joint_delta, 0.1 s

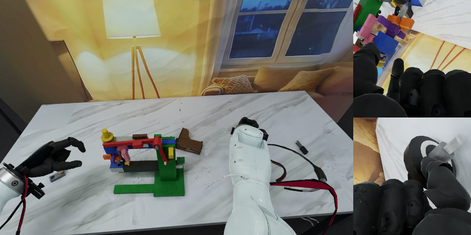R joints -57 -104 123 -55 157 -20 1, 614 -354 69, 10 -60 -80, -99 -7 -7, 15, tips 20 -133 198, 27 -141 194, -1 -111 118, 8 -116 107, 22 -114 97. L joints -133 7 177 -93 0 -33 40, 419 282 220, 5 -96 -27, 100 3 6, 30, tips -15 137 198, -4 164 191, -10 125 107, -2 127 93, 8 125 80. Camera 77 -4 704, 72 -1 -70, -4 -100 -2

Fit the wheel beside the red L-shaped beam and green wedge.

R498501499495499496494508t499501501i500500500 L500500500500500500500502t500500500i500500500l500500500
